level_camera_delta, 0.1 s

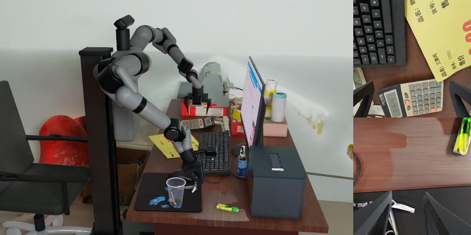R 93 755 1382, 46 89 -5, -16 3 -99, 38. L 106 679 1939, 1 100 0, -100 0 10, 89. Camera 823, 0 34 94, 100 0 0

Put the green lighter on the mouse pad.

R532495448500515509501
